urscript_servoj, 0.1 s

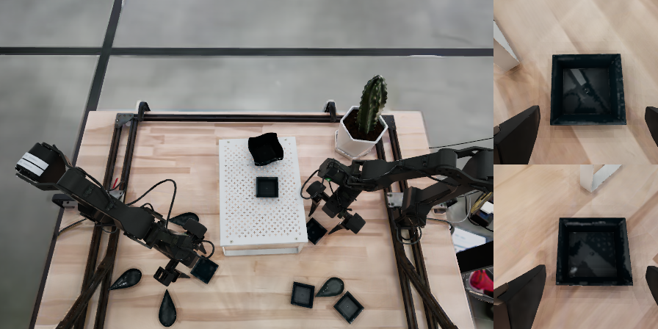R joints -18 81 26 -15 -35 -56, -20 -200 36, -46 45 -77, 70 71 0, 72. L joints -25 85 33 -8 3 4, -147 175 40, -26 -46 -85, -86 51 -1, 72. Camera -305 24 1040, 43 0 -90, 1 -100 0
servoj([-0.3073, 1.4063, 0.4517, -0.2586, -0.6093, -0.9851]) # right
rq_move(26) # right
servoj([-0.4417, 1.4913, 0.5742, -0.1312, 0.0441, 0.0727]) # left
rq_move(23) # left

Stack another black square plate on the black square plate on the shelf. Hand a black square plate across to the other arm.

servoj([-0.2730, 1.4533, 0.4378, -0.1756, -0.5956, -0.9438]) # right
rq_move(23) # right
servoj([-0.4501, 1.5491, 0.5795, -0.0762, 0.0325, 0.0594]) # left
rq_move(24) # left
